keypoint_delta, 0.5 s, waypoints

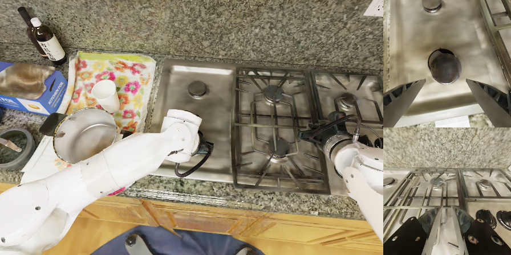R 365 646 381, 6 62 78, 100 0 -7, 20. L -5 719 352, 10 93 36, 96 1 -28, 84. Camera 773, 0 86 51, 100 1 0

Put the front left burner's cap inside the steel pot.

R502498500506499501497499502 L500516504505500499496501501
